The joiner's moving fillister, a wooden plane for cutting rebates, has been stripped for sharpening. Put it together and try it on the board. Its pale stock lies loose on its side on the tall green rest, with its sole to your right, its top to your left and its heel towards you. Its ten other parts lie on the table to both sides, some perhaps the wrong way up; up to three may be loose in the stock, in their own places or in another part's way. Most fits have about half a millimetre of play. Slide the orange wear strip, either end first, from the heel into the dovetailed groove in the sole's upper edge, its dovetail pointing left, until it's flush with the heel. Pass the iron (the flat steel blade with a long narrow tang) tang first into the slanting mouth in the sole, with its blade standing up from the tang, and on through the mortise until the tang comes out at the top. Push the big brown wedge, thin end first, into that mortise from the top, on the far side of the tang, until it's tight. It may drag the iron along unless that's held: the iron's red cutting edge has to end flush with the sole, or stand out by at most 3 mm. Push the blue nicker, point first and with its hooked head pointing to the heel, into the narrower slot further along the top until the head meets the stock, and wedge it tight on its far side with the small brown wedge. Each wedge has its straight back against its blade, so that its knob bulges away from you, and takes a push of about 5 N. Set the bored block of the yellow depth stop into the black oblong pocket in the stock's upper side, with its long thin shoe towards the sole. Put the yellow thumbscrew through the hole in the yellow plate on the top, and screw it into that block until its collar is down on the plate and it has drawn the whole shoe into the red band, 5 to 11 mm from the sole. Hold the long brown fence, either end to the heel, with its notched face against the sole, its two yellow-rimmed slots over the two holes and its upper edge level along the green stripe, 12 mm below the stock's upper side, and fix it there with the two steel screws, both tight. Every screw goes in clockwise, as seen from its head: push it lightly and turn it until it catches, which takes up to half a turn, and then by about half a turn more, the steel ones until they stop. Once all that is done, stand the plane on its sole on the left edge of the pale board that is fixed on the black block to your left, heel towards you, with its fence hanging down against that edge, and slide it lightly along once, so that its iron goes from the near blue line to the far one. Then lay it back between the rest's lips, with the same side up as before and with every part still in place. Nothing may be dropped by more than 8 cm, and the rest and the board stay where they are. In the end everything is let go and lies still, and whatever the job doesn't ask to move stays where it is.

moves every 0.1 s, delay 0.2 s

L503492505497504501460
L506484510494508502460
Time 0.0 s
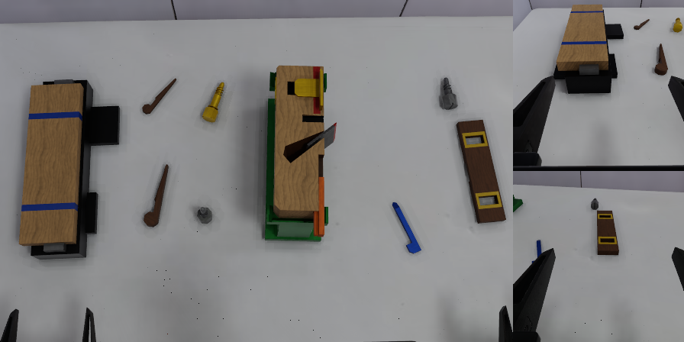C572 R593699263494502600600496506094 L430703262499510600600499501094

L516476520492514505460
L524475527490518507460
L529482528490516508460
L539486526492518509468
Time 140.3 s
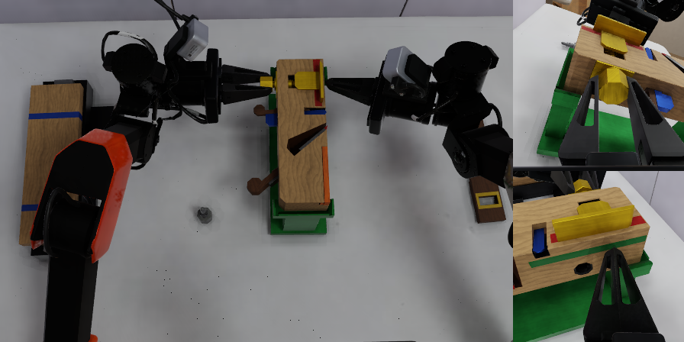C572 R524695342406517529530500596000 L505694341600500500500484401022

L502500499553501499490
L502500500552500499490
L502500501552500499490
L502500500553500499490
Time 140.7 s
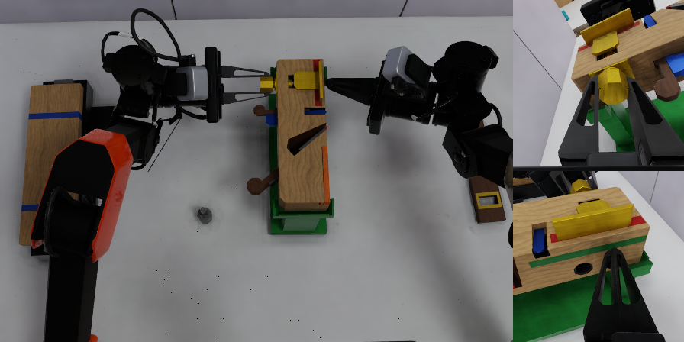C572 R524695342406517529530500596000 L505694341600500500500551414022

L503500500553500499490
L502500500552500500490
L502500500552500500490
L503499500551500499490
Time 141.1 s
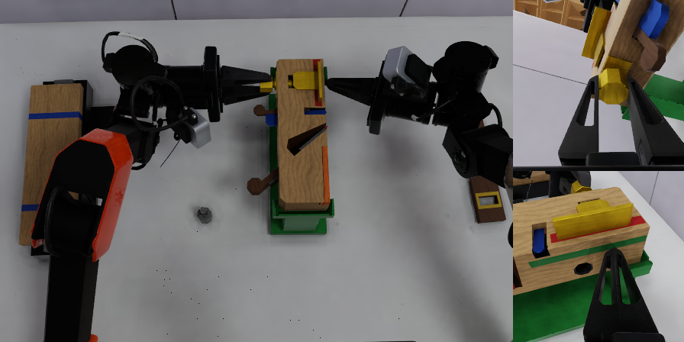C572 R524695342406517529530500596000 L505693341600501501499599488022

L503500500552500499490
L503500500553500499490
L503499500529500500490
L503499500506500500490
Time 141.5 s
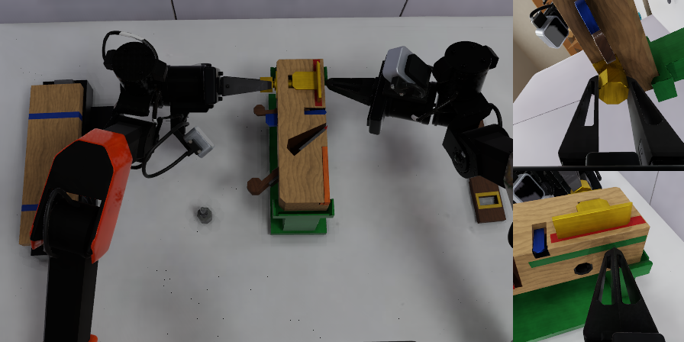C572 R524695342406517529530500596000 L505693340600500501499584554022

R499500499 L503499500
L503499500
L503500500
L503500500
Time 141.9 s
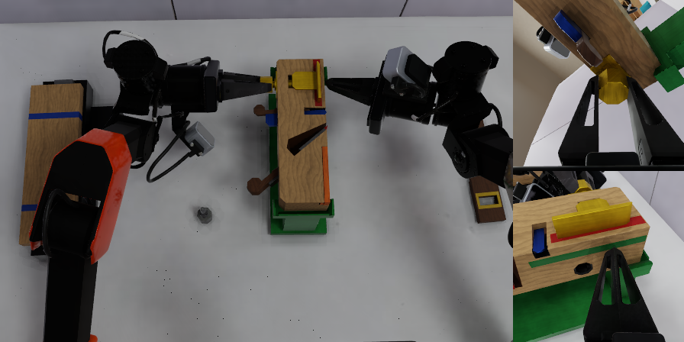C572 R524695342406517529530500596000 L505693340600501502499575566022

L503500500
L502500500
L502499500
L502500500
L502500500
L502500500
L502500500
L502500500500500500514
L502500500500500500511
L502500499500500500508
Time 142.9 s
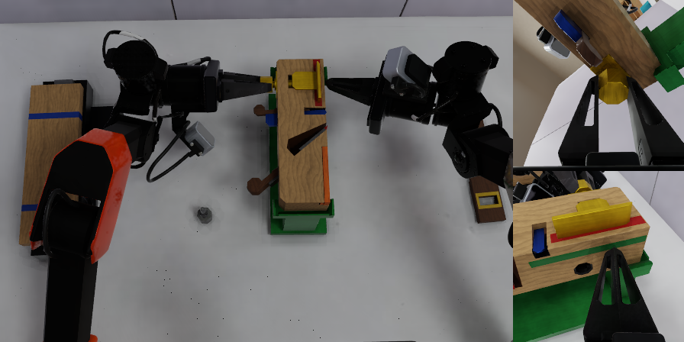C572 R524695342406517529530500596000 L505693341600500502499575566023

L498500500
R499500499 L498500500
L498500500
L485500501
L474499501
L465500506500497500510
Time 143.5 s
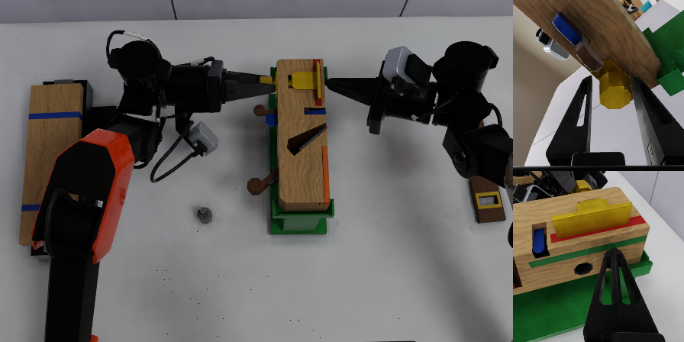C572 R524695342406517529530500596000 L506693340600500500500575566032

L462499511501495500510
L463496515501492500506
L464494520500489501500
L465492520500488501500
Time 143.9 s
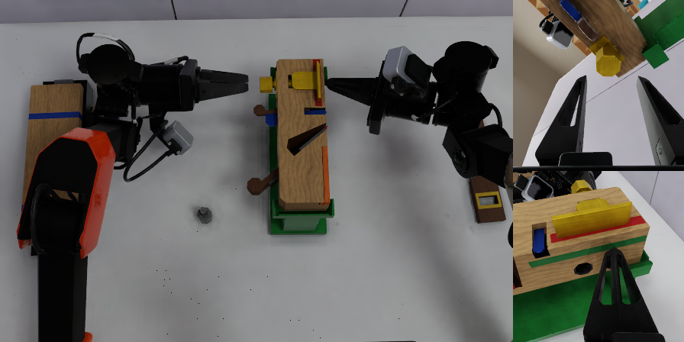C572 R524695342406517529530500596000 L493693343600500505496575566041

L465481520500484500500
L466473521500481499500
L477464515500481499500
L488460509499481500500
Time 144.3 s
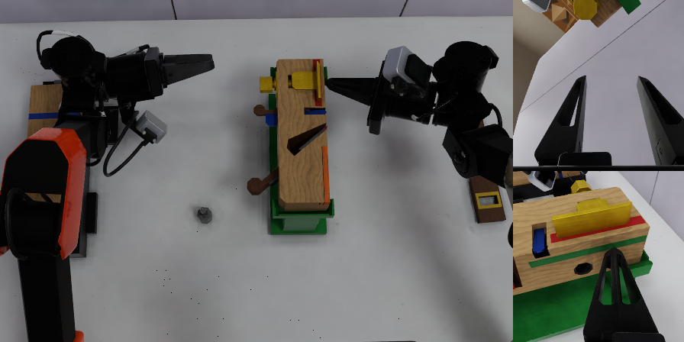C572 R524695342406517529530500596000 L482690350597501522485576563041

L501457499499482501500
L509455491499483501500
L517459480497484503500
L520463473496485504500
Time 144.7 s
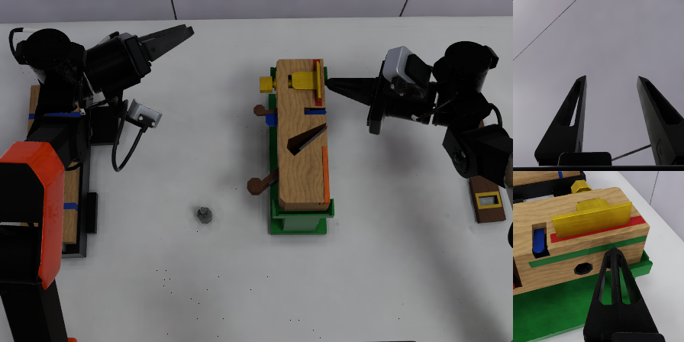C572 R524695342406517529530500596000 L477677356585504553465579550041

R499500499 L522471464496487506500
L521477459496489508500
L515484468497495505500
L511490467498496506500
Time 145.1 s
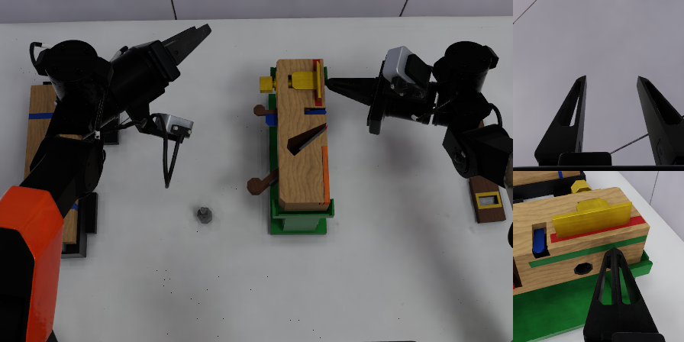C572 R524695342406517529530500596000 L483670347569518570448579532041

L508501465496493510500
L508504468495495508500
L507501466496498508500
L502507465495496511500
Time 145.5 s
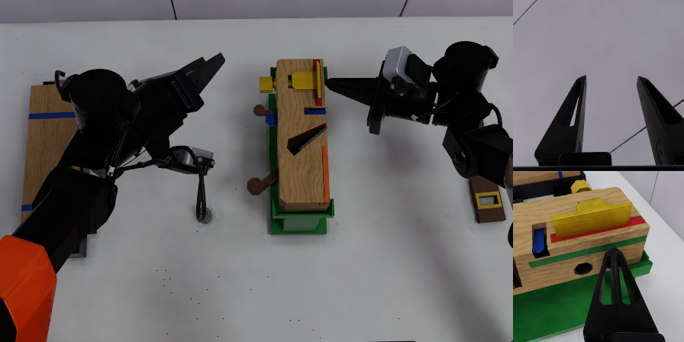C572 R524695342406517529530500596000 L486671338562528574438575523041

L503509468496497510500
R499500499 L502509468497499510500
L499515467495499512500
L499514471495499511500
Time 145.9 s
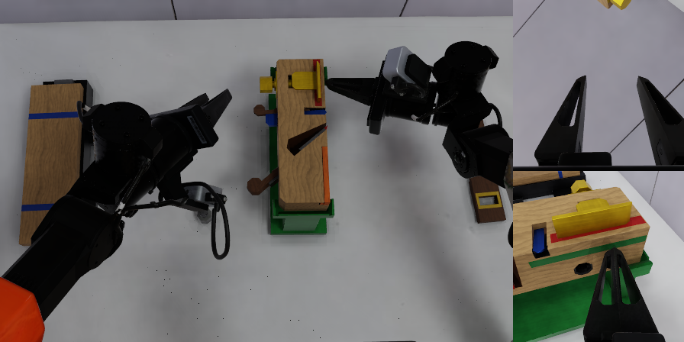C572 R524695342406517529530500596000 L486675325551542575426565513041

L498515472496500511500
L496520471496501513500
L497518476496501511500
L496519478496501512500
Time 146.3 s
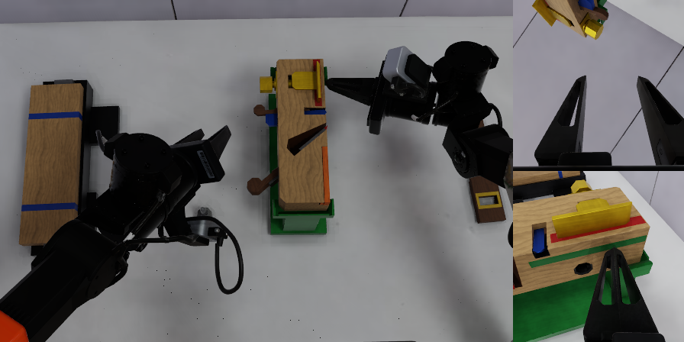C572 R524695342406517529530500596000 L485683315540556572415552507041

R499500499 L494524476495501515500
L496521480496502511500
L497522482496503511500
L494527482495502514500
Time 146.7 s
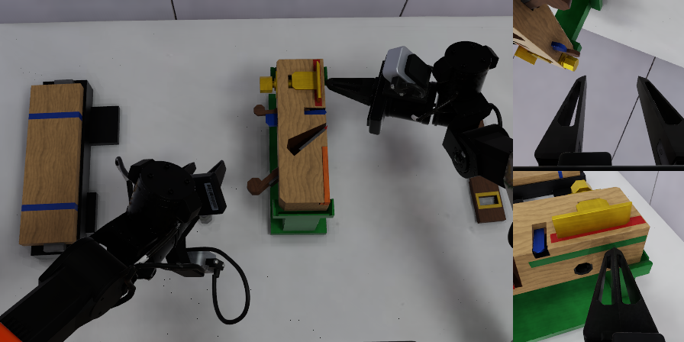C572 R524695342406517529530500596000 L483690308531566569408539504041

R499500499 L496524484494502512500
L497527486494503512500
L496532487494503514500
L496529488494502512500
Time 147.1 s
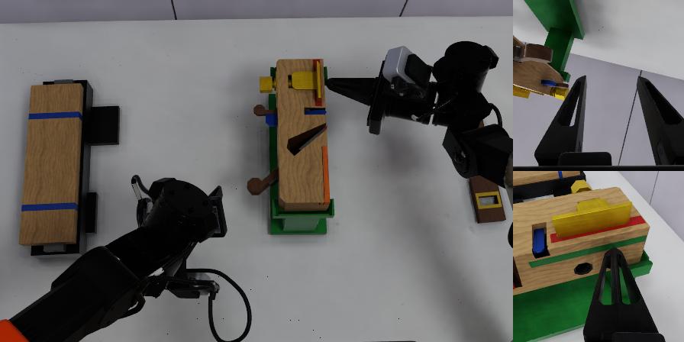C572 R524695342406517529530500596000 L481699302521574564403523505041

L498526491494502510500
L498524493494502509500
L498524493494502508500
L498521494495501507500
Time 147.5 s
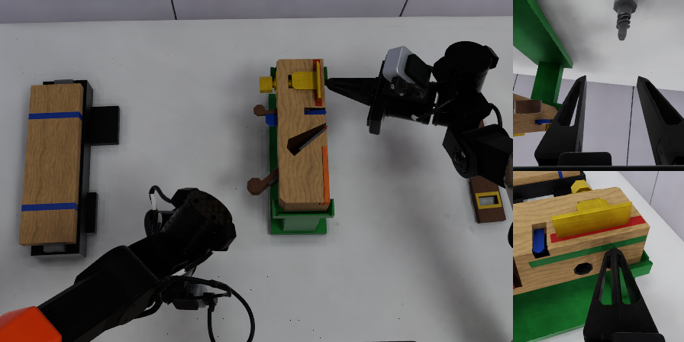C572 R524695342406517529530500596000 L479708298512580559401511505041

L498515496497501505500
L499512497497501504500
R499500499 L499511497498501504500
L499510497498501503500
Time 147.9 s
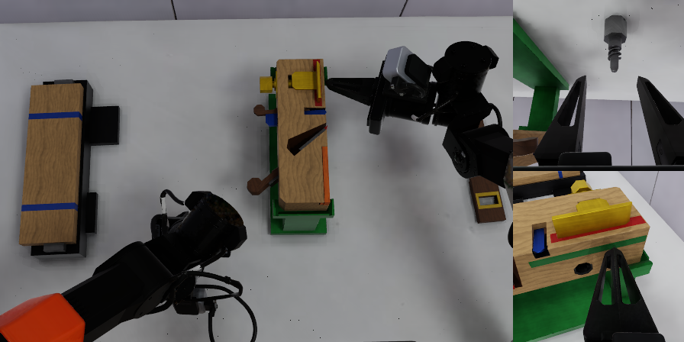C572 R524695342406517529530500596000 L479714297507584554400504506041

L499510497498501503500
L499509498498501503500
L499510498498501503500
L499507498
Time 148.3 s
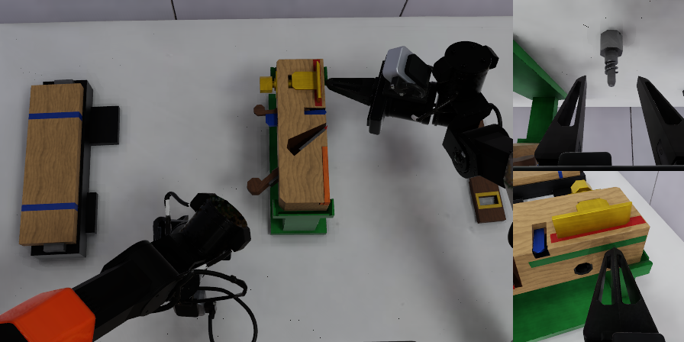C572 R524695342406517529530500596000 L478717296504586552400501506041

L500504499
hold
hold
hold
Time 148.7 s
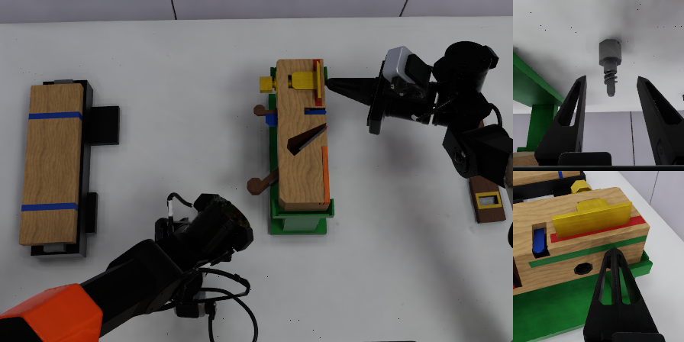C572 R524695342406517529530500596000 L478719296503586551400499507041

hold
R499500499
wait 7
L499510506
L499520511500501499500
L498524512
L496522511500500501500
L498518509
L498515507
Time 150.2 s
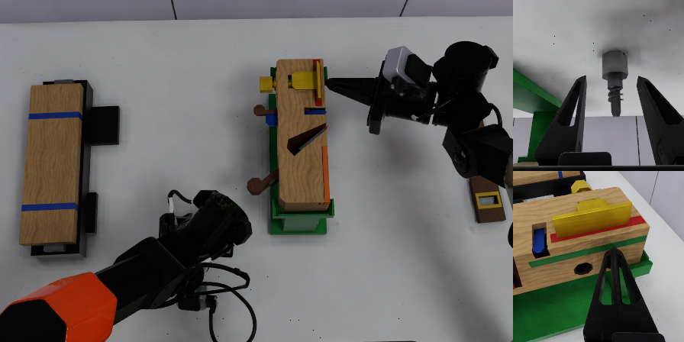C572 R524695342406517529530500596000 L479725299505585552400500510041

L498509504
L498504502
L499502501499499499460
L499501501499499499460
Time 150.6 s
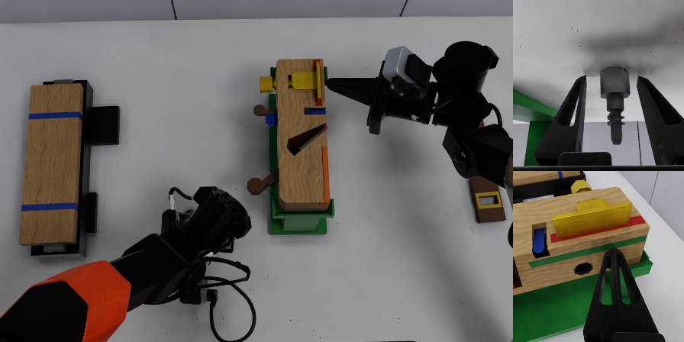C572 R524695342406517529530500596000 L479729301504585552401499510041

L499500501500499500473
L499500501500500500479
L499500501500500500479
L499500501500499500479
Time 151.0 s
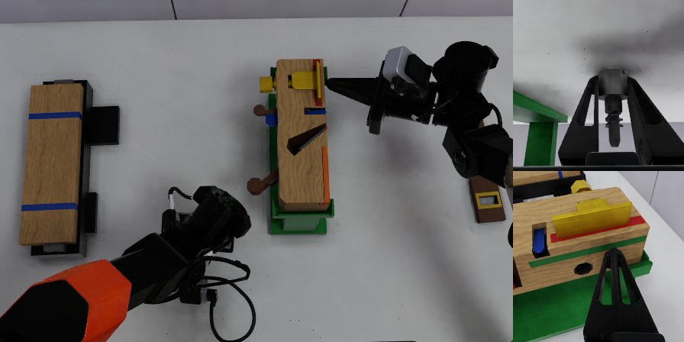C572 R524695342406517529530500596000 L479730301505586551401499510022

L500490500
L502480500501500499490
L503474501
L504470503502500498490
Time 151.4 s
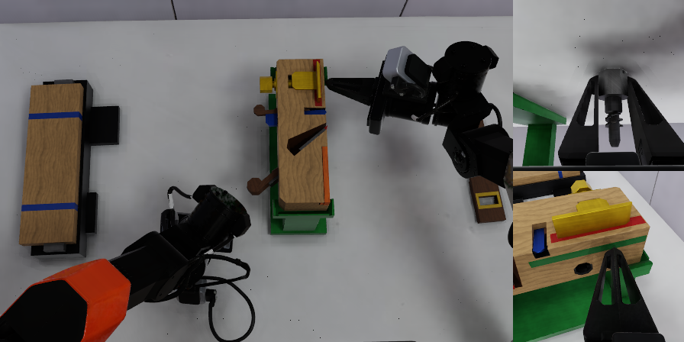C572 R524695342406517529530500596000 L478729300503587549401498510022

L503479502
L502488502
L501495500
L501497501
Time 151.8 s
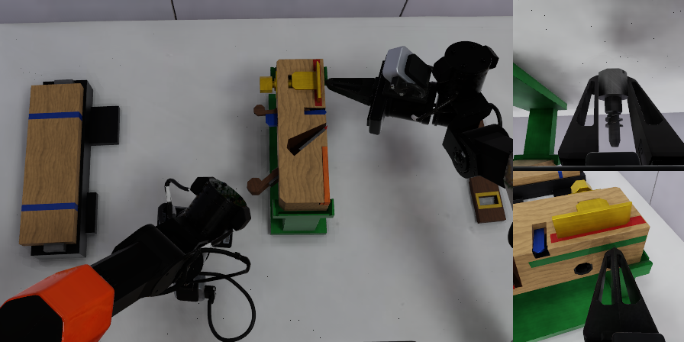C572 R524695342406517529530500596000 L478722301504586551400499509022

L501497501
L502497500
L501497500
R499500499 L501498501
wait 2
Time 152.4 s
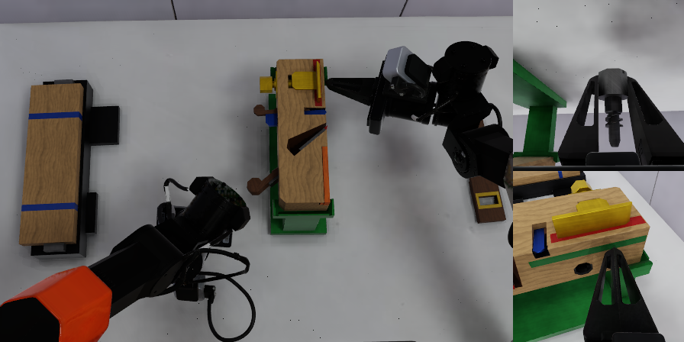C572 R524695342406517529530500596000 L478721301504586551400499509022

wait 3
R499500499 L504485505503498499490
L507471511507496498490
L510453515511493496490
L510444515512492495490
L513445514511492491490
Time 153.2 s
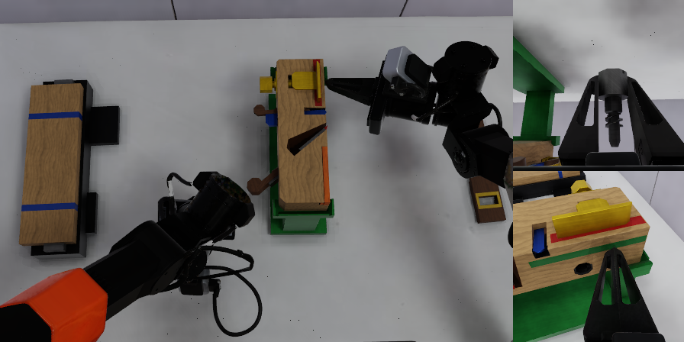C572 R524695342406517529530500596000 L479714304502583556400500504022

L515450513510491488490
L517467512507491486490
L521480512504492483490
L521487512502492483490
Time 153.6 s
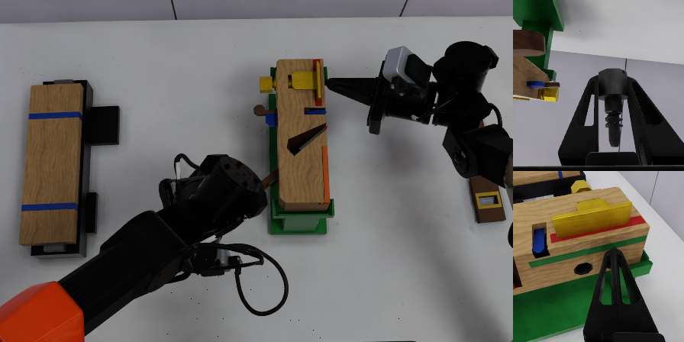C572 R524695342406517529530500596000 L485692311504572569402516490022

L521487512502493483490
L521486512502493482490
L520485512502493482490
L519486513501493482490
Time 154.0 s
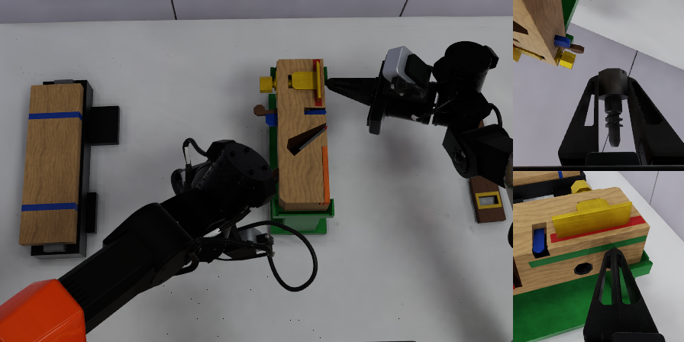C572 R524695342406517529530500596000 L492686315513567573411540479022

L519487513501493482490
L519488514500494482490
L519488513500495482490
L519488512500495482490
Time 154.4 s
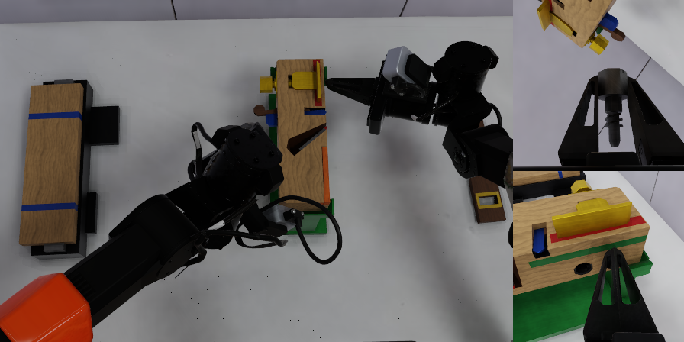C572 R524695342406517529530500596000 L499680320523561575427562472022

L519488511499495481490
L524493505497496481490
L528498500496498482490
L532505493494499483490
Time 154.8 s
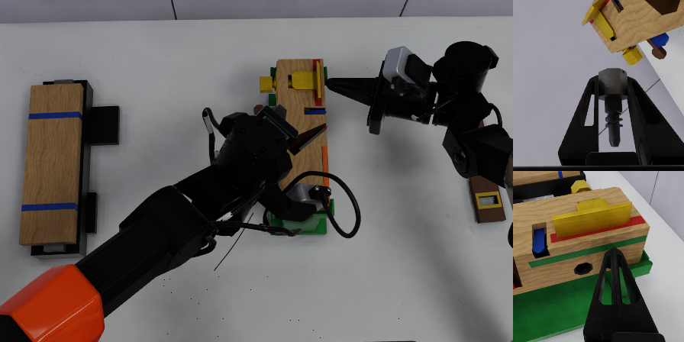C572 R524695342406517529530500596000 L507675323533555577449579466022

L534510487492500483490
L534513484490501484490
L533514483490501485490
L533512483490500485490
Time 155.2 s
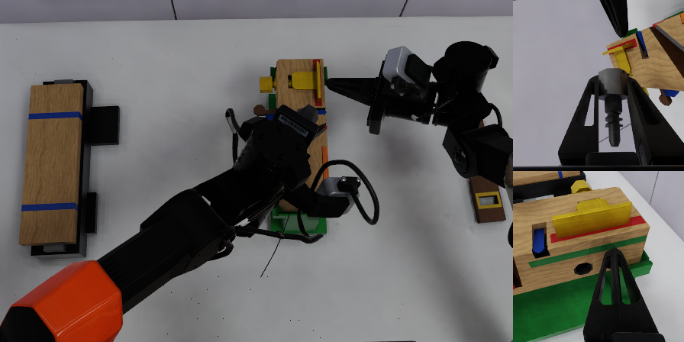C572 R524695342406517529530500596000 L519676320546551573472586457022

L533513482489500485490
L533513480489501485490
L532513479488501485490
L531513477487501486490
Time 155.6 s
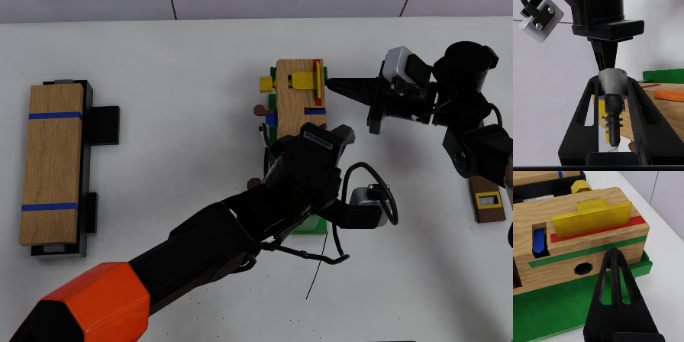C572 R524695342406517529530500596000 L529679315555549567491584446022

L530512477487502487490
L529512475487502487490
L528512475487501487490
L528513473486502488490
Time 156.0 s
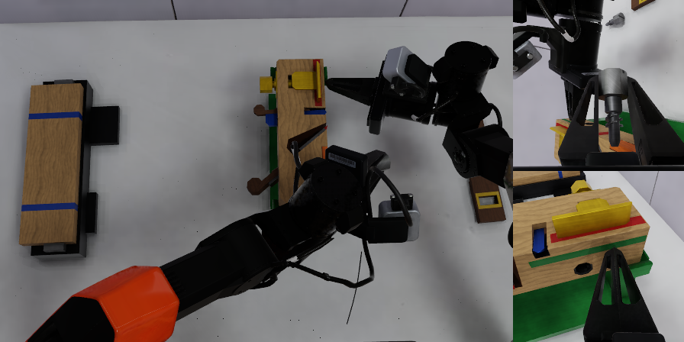C572 R524695342406517529530500596000 L542683306567547557510571430022

L527512472485502488490
L526513471485502489490
L525514471485502489490
L521522474485501492490
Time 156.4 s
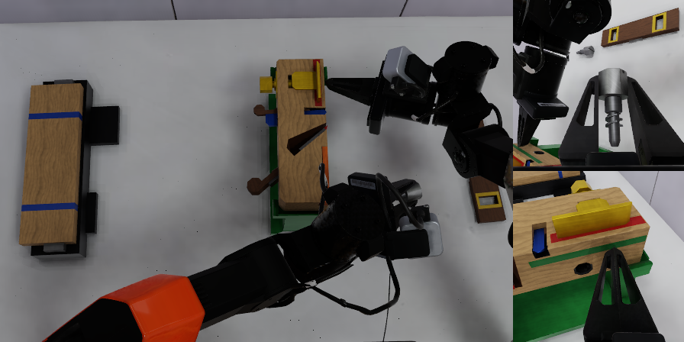C572 R524695342406517529530500596000 L551686297575544549521555419022

L517531477485500494490
L513530482489500497490
L509535484489500499490
L507538484488498498490
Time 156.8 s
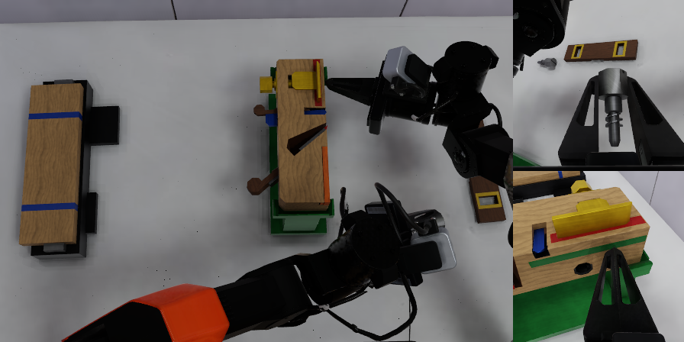C572 R524695342406517529530500596000 L560693288581542540528533410022

L505538485488498498490
L496538495491496501490
L486538506494494503490
L481537511496493503490
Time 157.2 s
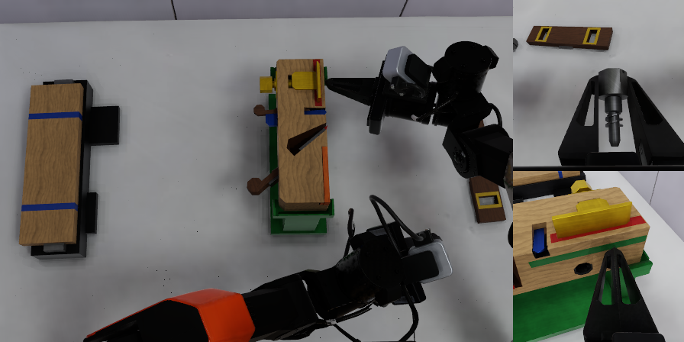C572 R524695342406517529530500596000 L561706283581545536532517407022

L485526510497494502490
L481525510496493501490
L477525510494491500490
L476525509494491501490
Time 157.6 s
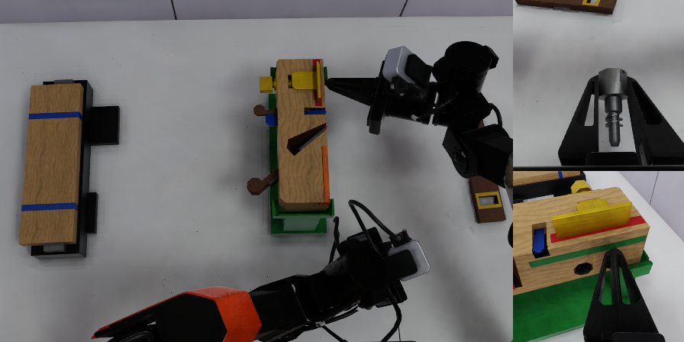C572 R524695342406517529530500596000 L556715285578549540538514408022

L485518502493493498490
L493513495491495495490
L496515496494497497490
L497519499
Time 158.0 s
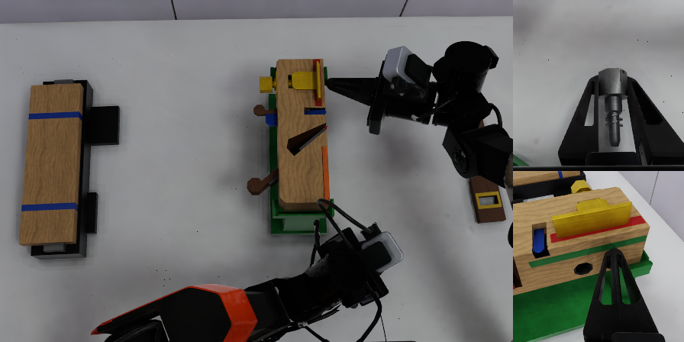C572 R524695342406517529530500596000 L550722287575550543548504413022

L498518501
L497518500
L498511500499500501514
L498506500499500501511
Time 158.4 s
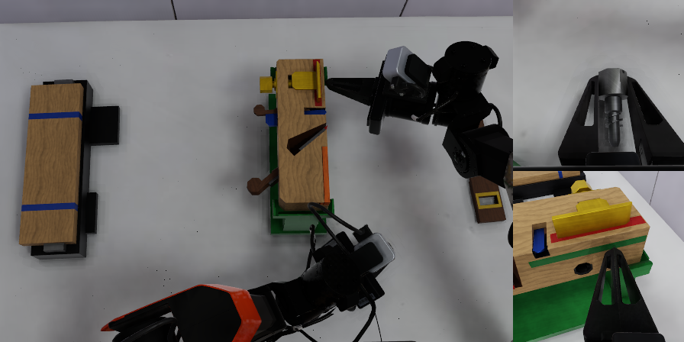C572 R524695342406517529530500596000 L549728286575550543550500413022

R499500499 L499502501500500500508
L499502501
L498503501
L498503501
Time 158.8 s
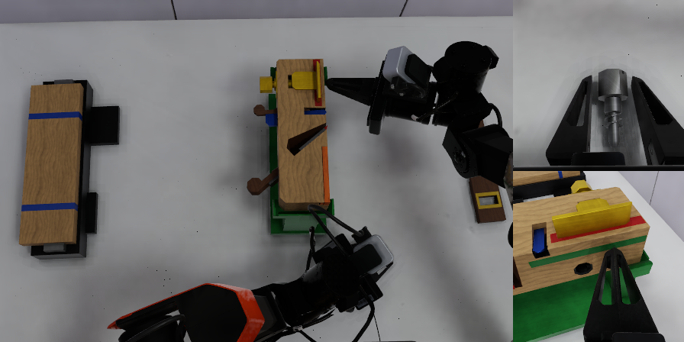C572 R524695342406517529530500596000 L549729286575550543550500413032

L494498497
L491493493
L487488490
L485485490
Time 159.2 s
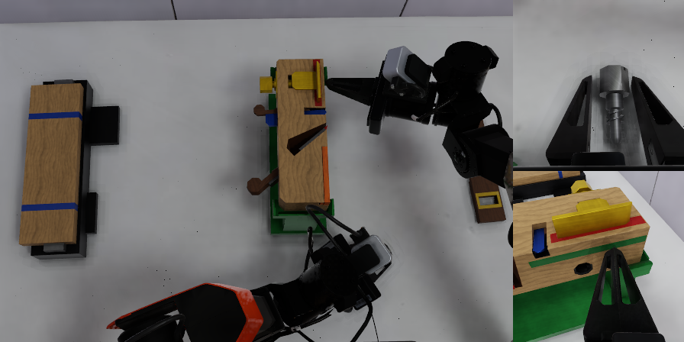C572 R524695342406517529530500596000 L548729285575551543550500413032

L487488491
L492490493
L494492495
L494494495
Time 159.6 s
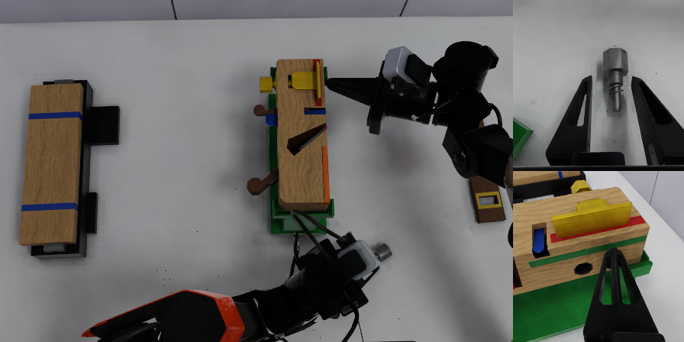C572 R524695342406517529530500596000 L542725283574551543550500414032

L494495495
L497496496
L499497497
L500499497
